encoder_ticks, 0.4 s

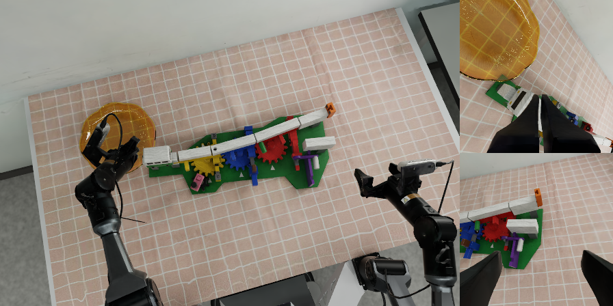R joints -16 49 -46 19 46 -16, 254 -317 259, 73 3 -69, -9 -99 -13, 89. L joints 10 108 -97 -29 54 -18, 493 276 214, 53 -31 -79, 44 -70 56, 1. Camera 167 97 1180, 25 -7 -97, -27 -96 0
1862,2606,1530,2264,2574,1870,89,2157,3272,945,1714,2664,1844,1

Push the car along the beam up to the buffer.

1861,2606,1529,2264,2575,1870,90,2197,3335,1006,1641,2651,1807,1
